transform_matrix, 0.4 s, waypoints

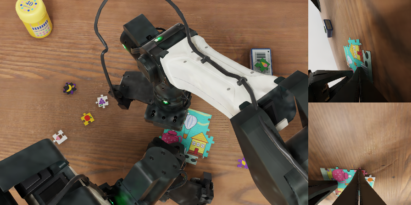R 337 35 16, -1 3 -100, 97 -23 -2, 0. L 275 16 12, 71 -37 -59, -51 29 -81, 0. Camera 5 1 850, 39 7 -92, 6 -100 -5
right matrix: 0.230 0.973 -0.012 0.337 0.973 -0.230 0.028 0.035 0.025 -0.018 -1.000 0.016; gripper: 0.000
left matrix: -0.475 -0.515 0.714 0.275 -0.880 0.294 -0.374 0.016 -0.017 -0.805 -0.592 0.012; gripper: 0.000

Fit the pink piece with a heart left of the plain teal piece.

right matrix: 0.229 0.973 0.016 0.338 0.972 -0.230 0.039 0.034 0.042 0.007 -0.999 0.033
left matrix: -0.492 -0.571 0.657 0.261 -0.870 0.349 -0.348 0.028 -0.031 -0.743 -0.669 -0.011
